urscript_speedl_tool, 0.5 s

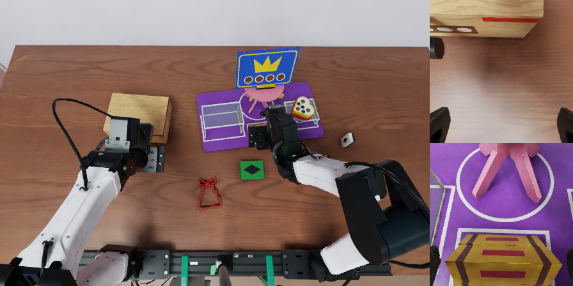R 168 744 334, -12 67 73, 99 1 15, 94. L -187 698 219, 5 93 37, 100 -3 -8, 80. Camera 793, 1 94 35, 100 -1 0

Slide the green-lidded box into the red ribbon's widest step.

speedl(in_tool([0.000, 0.000, 0.000, 0.00, 0.00, 0.00]), a=5) # right
rq_move(0) # right
speedl(in_tool([-0.039, 0.114, 0.013, 0.02, -0.47, -0.10]), a=5) # left
rq_move(39) # left
